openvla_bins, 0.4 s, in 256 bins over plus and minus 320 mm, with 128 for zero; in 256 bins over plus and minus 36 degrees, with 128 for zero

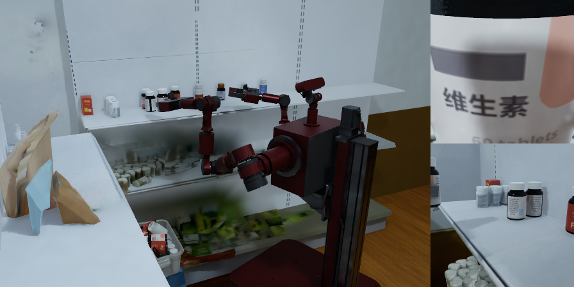R 85 -273 2146, -99 -16 1, 7 -36 93, 92. L -258 -198 2013, -69 -8 72, 72 -23 66, 57. Base. Camera 605, 0 -94 -34

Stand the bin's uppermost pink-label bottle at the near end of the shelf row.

128 128 128 128 128 128 254 126 126 134 127 130 132 48 128 128 128
